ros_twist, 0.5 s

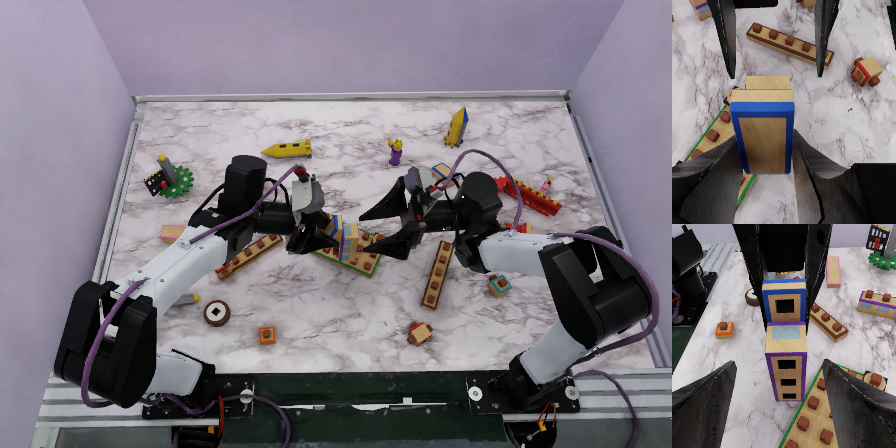R 256 -14 179, -8 100 2, 100 8 -5, 64. L 258 49 169, 5 -96 -28, -100 -6 1, 31. Camera -166 52 944, 50 -1 -87, -1 -100 0

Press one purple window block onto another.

right_twist: {linear: {x: -0.002, y: 0.023, z: -0.019}, angular: {x: 0.01, y: 0.02, z: -0.01}}
right_gripper: {position: 0.065}
left_twist: {linear: {x: 0.000, y: 0.000, z: 0.000}, angular: {x: 0.00, y: 0.00, z: 0.00}}
left_gripper: {position: 0.000}
